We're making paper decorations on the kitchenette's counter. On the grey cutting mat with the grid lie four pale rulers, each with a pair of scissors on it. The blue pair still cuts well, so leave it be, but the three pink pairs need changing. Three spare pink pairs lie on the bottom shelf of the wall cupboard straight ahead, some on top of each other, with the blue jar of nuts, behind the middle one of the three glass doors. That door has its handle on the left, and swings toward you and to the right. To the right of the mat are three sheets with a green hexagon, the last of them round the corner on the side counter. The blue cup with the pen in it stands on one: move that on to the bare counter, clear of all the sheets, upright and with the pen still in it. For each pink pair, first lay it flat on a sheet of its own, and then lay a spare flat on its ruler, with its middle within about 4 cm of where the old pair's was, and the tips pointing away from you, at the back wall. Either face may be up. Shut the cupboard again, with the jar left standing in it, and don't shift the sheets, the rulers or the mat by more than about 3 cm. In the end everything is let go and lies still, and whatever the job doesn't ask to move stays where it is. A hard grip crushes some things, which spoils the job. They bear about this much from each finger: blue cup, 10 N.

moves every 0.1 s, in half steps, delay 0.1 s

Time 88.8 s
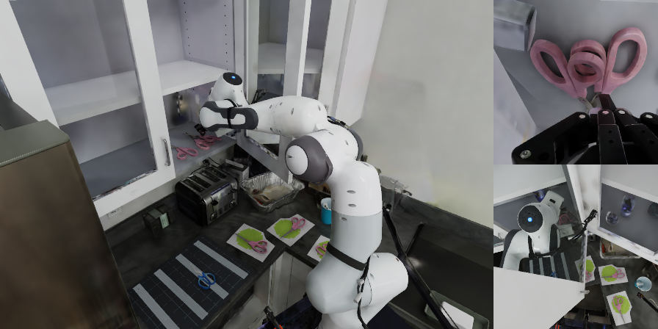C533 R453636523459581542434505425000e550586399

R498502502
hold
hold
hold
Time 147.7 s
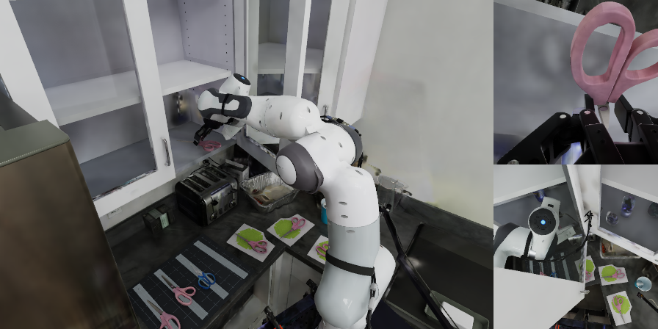C533 R452638503447582522460499408028e548580385

R598498310
R602506311
R601540323500510500490
R598568338498516498490
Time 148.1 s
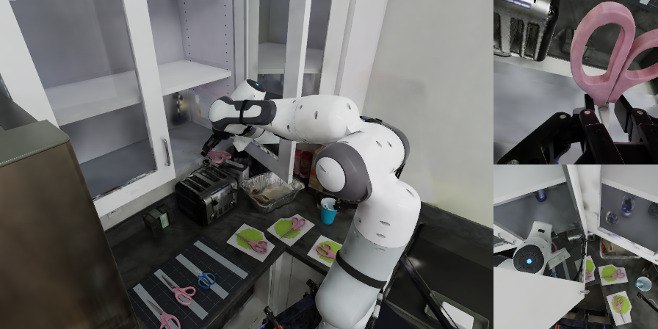C533 R465638477447582521462500407028e564572367

R582612377497524494490
R566642414495530491490
R550664455495534491490
R538672483493536489490
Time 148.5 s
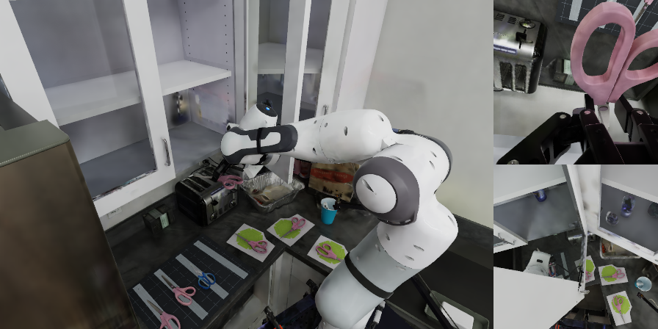C533 R475657460454586523454499411028e572571356

R530674503493536489490
R521676514493534489490
R512678519495534489490
R506680521495532489490
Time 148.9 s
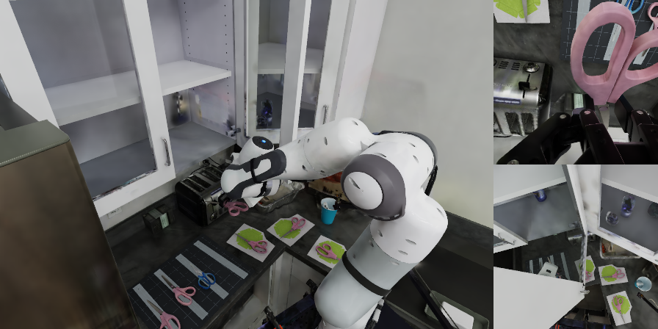C533 R481684457464590524442499418028e566572362

R500682522495530491490
R496682522495528493490
R490684523496524496490
R486686523498524496490
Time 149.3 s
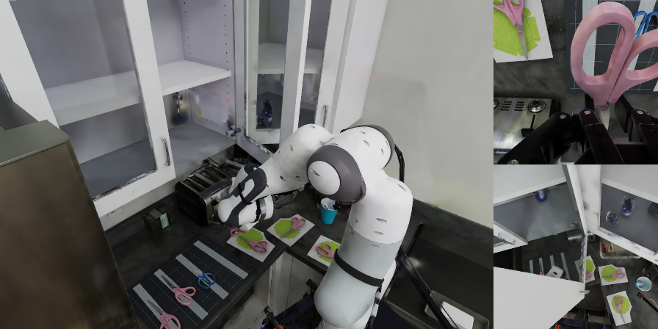C533 R482711455473593524434500424028e552576376

R480688524498522498490
R473688528500520500490
R471676531500518502490
R475664534502516504490
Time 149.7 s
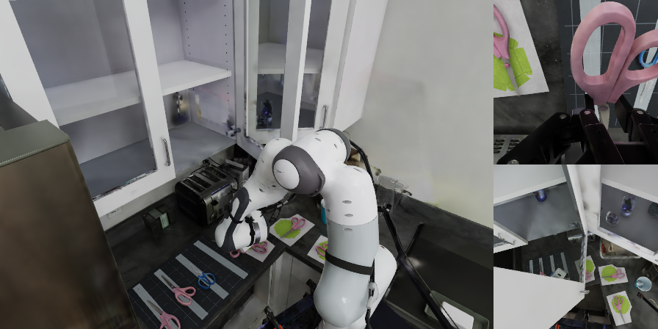C533 R482737453477595523431501427028e538587393

R481642536502514504490
R484622537504512504490
R489598531504510504490
R493580528506508505490
